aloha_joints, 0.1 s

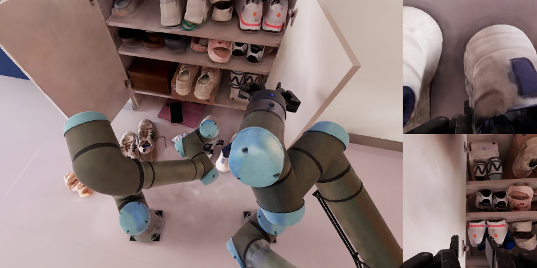R joints 132 -128 96 -108 -146 36, 245 -169 685, 87 -32 -37, 35 94 0, 35. L joints -330 -85 129 -149 -76 -39, 412 -48 94, 33 -8 -94, 32 95 3, 18. Camera -139 7 1063, 53 0 -85, 1 -100 0
[-5.756, -1.478, 2.245, -2.597, -1.331, -0.677, 0.20, 2.304, -2.242, 1.681, -1.879, -2.541, 0.624, 0.40]

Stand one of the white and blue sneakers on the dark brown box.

[-5.785, -1.584, 2.241, -2.486, -1.323, -0.706, 0.00, 2.304, -2.242, 1.681, -1.879, -2.541, 0.624, 0.39]
